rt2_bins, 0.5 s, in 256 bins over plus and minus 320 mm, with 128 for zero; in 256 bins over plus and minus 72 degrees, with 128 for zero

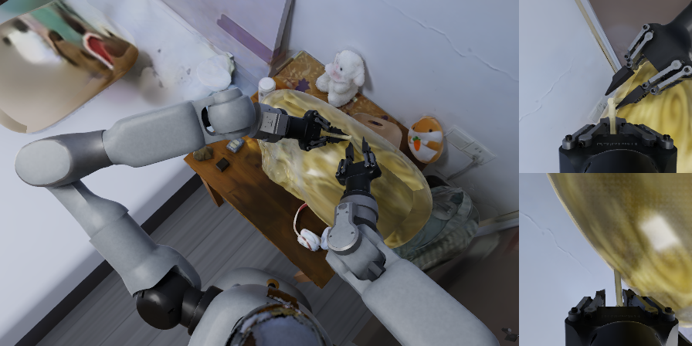R 476 -23 557, 90 19 -39, -40 72 -57, 27. L 482 8 544, 41 -81 -43, -87 -19 -46, 9. Camera 87 54 1268, 30 14 -94, 41 -91 0

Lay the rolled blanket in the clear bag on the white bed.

0 112 125 136 128 128 128 189 133 149 134 127 129 132 255
